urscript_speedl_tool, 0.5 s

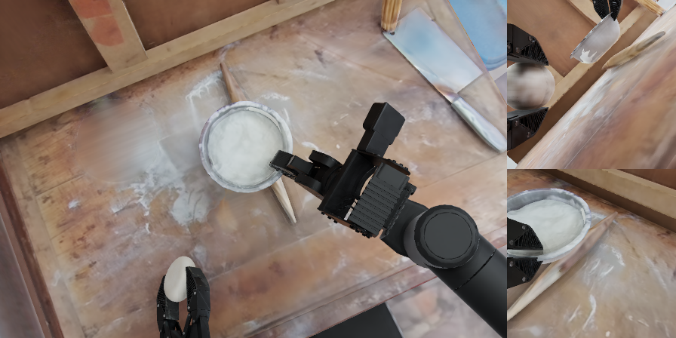R 49 988 234, -47 80 38, 72 60 -36, 10. L -112 1003 58, -8 19 98, -69 70 -19, 53. Camera 1090, 0 97 22, 100 0 0

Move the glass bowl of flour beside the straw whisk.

speedl(in_tool([0.125, 0.035, 0.009, -0.03, 0.20, 0.27]), a=5) # right
rq_move(255) # right
speedl(in_tool([-0.014, 0.059, -0.018, -0.41, -0.04, 0.48]), a=5) # left
rq_move(177) # left
